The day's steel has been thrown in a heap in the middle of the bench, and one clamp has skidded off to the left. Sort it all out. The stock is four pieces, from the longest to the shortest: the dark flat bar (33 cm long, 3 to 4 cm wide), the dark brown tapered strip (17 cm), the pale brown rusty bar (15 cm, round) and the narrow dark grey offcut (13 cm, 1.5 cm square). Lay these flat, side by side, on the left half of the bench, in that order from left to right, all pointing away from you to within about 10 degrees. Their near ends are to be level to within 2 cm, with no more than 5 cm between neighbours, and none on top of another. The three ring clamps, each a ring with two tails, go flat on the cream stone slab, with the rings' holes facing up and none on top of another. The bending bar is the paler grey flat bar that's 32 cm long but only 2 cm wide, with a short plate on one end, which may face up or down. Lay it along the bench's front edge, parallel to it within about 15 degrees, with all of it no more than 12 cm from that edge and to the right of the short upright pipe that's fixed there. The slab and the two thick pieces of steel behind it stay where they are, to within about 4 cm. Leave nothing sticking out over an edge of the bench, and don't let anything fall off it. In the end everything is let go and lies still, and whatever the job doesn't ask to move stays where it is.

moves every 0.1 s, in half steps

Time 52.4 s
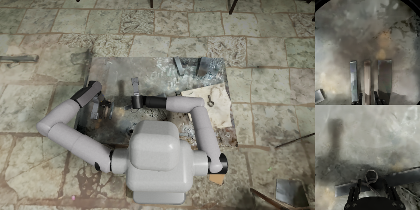C567 R466772374490589545599505512050e550699327 L407777361499600499400499508028e386675296

R497552521e483540485 L501444504
R498540516e486538485 L502458506
R495528503 L501478502
R496518501 L500492500
R496508501500502500471
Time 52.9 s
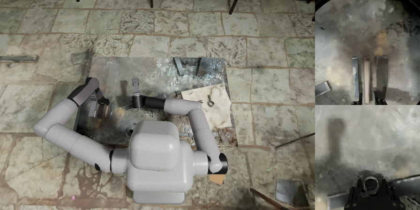C567 R466779377491589545599504512045e547705325 L408770362500600500400500508028e385672294

R497504499500502500471
R499502498500500500483
R499502498500500500486
R499500498500500500486 Le502490503
R499500498500500500486 Le502490503
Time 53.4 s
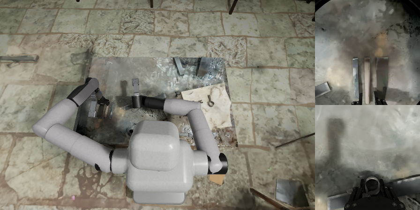C567 R466779377491589545599504511037e547705325 L408770361500600500400500508028e385672294

R499484498
R499466498
R498452501
R501450504e511490505
R501468504e507498503
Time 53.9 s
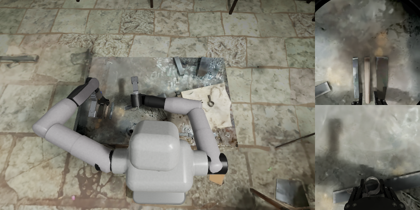C567 R465772377491589545599504511037e548702326 L408770361500600500400500508028e385671294

R499488503
hold
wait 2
R516498499
R530496495
R567494492
